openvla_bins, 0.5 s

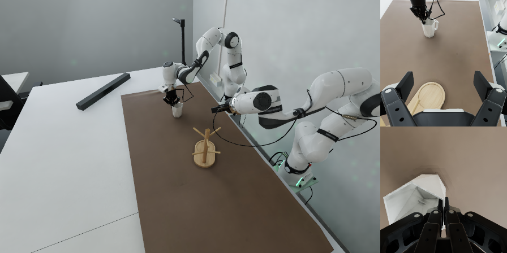R -135 -154 1463, 3 74 67, -100 -1 5, 4. L 161 -102 1033, -32 -2 95, 91 -28 31, 88. Camera 953, 0 -74 -67

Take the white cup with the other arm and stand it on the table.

134 92 88 127 137 137 0 128 128 128 128 128 128 255
